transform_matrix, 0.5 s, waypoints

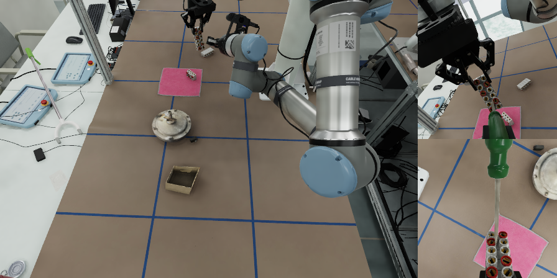R 456 73 374, 2 -8 -100, 89 46 -2, 36. L 375 223 408, 39 -79 -48, -89 -19 -41, 23. Camera 371 1118 1002, 2 -58 -81, -100 -3 0
right matrix: -0.458 0.889 0.020 0.456 0.885 0.458 -0.085 0.073 -0.085 -0.021 -0.996 0.374; gripper: 0.036
left matrix: -0.231 -0.891 0.391 0.375 -0.588 -0.192 -0.786 0.223 0.775 -0.411 -0.480 0.408; gripper: 0.023

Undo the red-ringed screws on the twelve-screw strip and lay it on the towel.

right matrix: -0.456 0.890 0.020 0.459 0.886 0.456 -0.087 0.072 -0.087 -0.022 -0.996 0.379; gripper: 0.000
left matrix: -0.896 -0.213 0.390 0.375 -0.445 0.432 -0.784 0.223 -0.001 -0.876 -0.482 0.408; gripper: 0.000
